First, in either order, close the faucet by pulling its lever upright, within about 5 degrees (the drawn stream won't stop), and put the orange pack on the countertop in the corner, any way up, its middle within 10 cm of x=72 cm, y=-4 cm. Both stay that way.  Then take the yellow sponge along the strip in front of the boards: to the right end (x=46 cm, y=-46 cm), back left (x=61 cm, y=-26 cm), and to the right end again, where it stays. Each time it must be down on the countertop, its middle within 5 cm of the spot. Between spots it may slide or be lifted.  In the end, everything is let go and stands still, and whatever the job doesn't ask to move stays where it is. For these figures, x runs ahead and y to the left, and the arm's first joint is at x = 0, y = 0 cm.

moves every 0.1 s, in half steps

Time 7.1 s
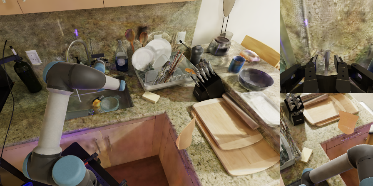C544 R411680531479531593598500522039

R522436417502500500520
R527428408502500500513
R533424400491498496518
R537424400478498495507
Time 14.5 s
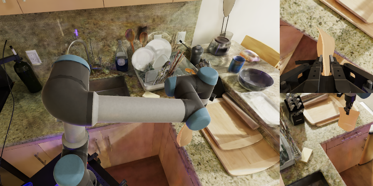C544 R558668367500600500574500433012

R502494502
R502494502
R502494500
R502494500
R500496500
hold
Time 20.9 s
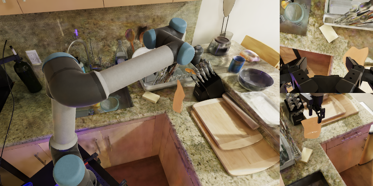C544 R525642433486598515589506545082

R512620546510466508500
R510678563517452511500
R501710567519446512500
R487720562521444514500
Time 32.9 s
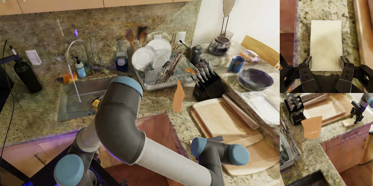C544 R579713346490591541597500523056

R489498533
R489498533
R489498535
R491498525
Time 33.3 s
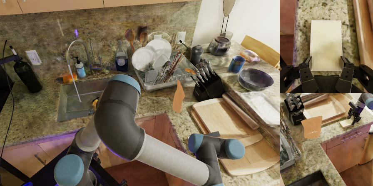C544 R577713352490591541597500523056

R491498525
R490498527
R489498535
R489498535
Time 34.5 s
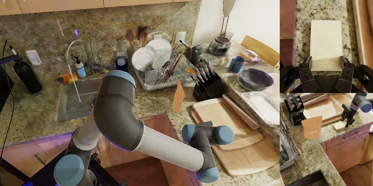C544 R574713367490591541597500523056

R489498533
R489498533
R489498533
R489498533
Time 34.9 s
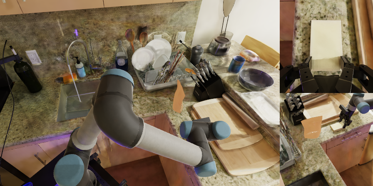C544 R572713373490591541597500523056

R489500533
R491500525
R496500501
R501500479
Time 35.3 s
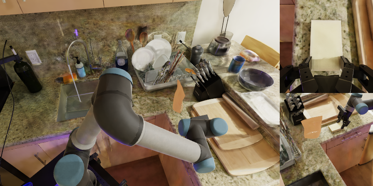C544 R572713376490591541597499524056

R505500468
R505500468
R507498466
R507498466
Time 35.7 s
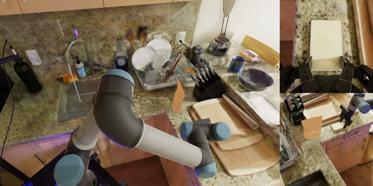C544 R573713370490590542597500524056

R508498463
R509498465
R508498463
R508498463
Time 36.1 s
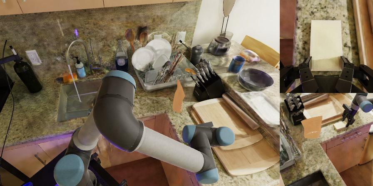C544 R574713365490590542597500524056

R508498463
R508498463
R508500463
R508500463
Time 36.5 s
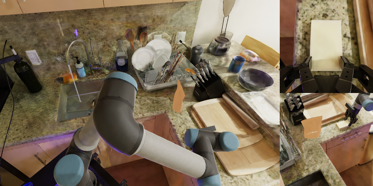C544 R575713359490590542597499524056

R509500465
R507500466
R507500466
R509500465
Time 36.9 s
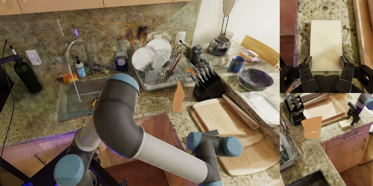C544 R577713353490590542597499524056

R509502465
R508502463
R506502464
R508502463
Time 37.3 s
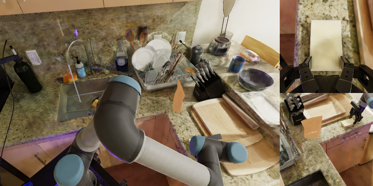C544 R578713347491590542597499524056

R509502465
R509502465
R507502466
R507502466
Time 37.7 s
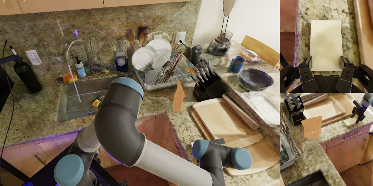C544 R580713341491590542597499524056

R507502466
R509502465
R508502463
R508502463
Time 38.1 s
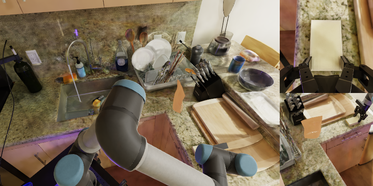C544 R581713336491590542597499524056

R506502464
R507502466
R507502466
R509502465
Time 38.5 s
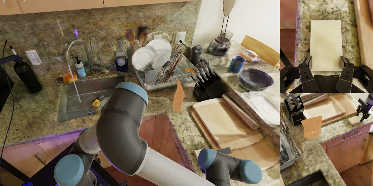C544 R582713330491590542597499524056

R509502465
R506502464
R506502464
R506502464
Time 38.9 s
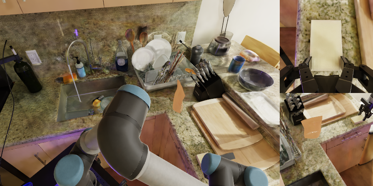C544 R584713324491590542597499524056

R509502465
R507502466
R505500476
R501500487
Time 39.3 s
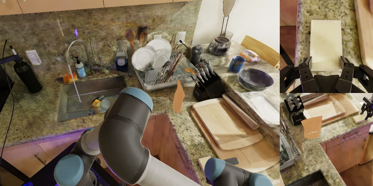C544 R585713319491590542597499524056

R499500496498500502529
R500500498498500502529
R500500498500500500529
R500500500500500500522
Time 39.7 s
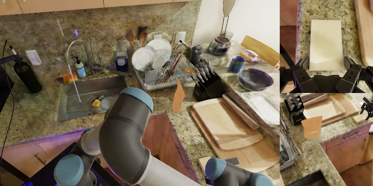C544 R585713319490591541597500524080

R500474500500500500510
R500446500
R500416500
R500402500
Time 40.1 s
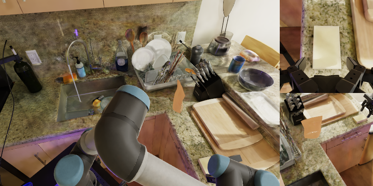C544 R585703319489590541597501524085

R502394500
R502394500
R502412500
R500428500
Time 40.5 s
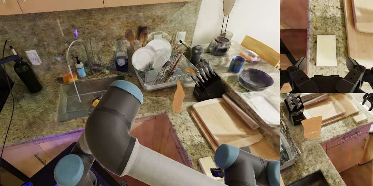C544 R585687319489590541597501524085

R500460500
R500478500
R500494500
R500494500
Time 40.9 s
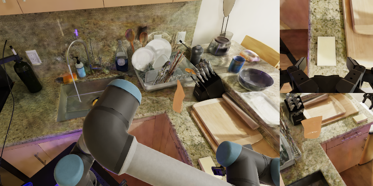C544 R585684319490591541597500524085

R500496500
hold
hold
hold
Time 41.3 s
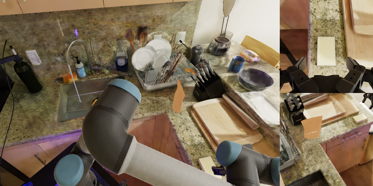C544 R585683319490591541597500524085

hold
hold
hold
hold
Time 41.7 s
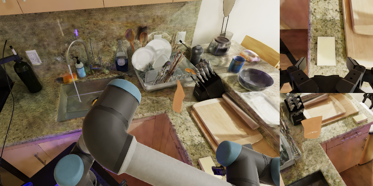C544 R585683319490591541597500524085

hold
hold
hold
hold
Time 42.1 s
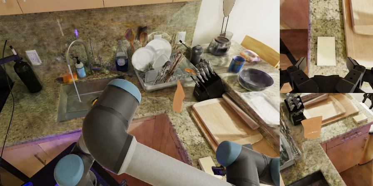C544 R585683319490591541597500524085

hold
hold
hold
hold
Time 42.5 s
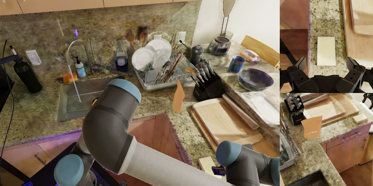C544 R585683319490591541597500524085

done
